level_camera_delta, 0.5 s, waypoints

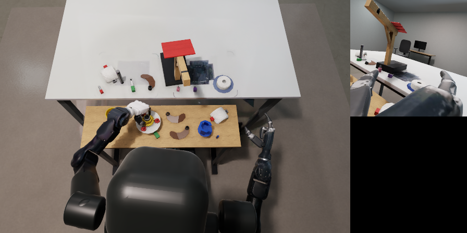R 353 939 355, -59 -15 79, 80 -21 55, 93, tips 0 64 170, 7 166 173, -6 102 117, -26 105 118, -44 107 116. L -136 1086 428, 24 96 -13, 45 0 89, 41, tips -6 74 182, -5 137 186, 9 98 122, 27 101 123, 45 104 119. Camera 1085, 0 93 37, 100 0 0

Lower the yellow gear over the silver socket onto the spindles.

R499499500501498500500 L501507500501494499459t500500500
